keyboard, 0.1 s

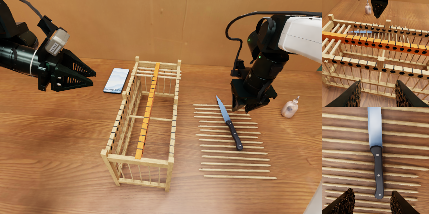R 247 407 354, -2 100 5, 100 2 7, 36. L -170 285 339, 92 40 3, 5 -4 -100, 35. Camera 523, 1 75 66, 100 -2 0

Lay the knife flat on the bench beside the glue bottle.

R> f1 w2 k1 L> w1 x1
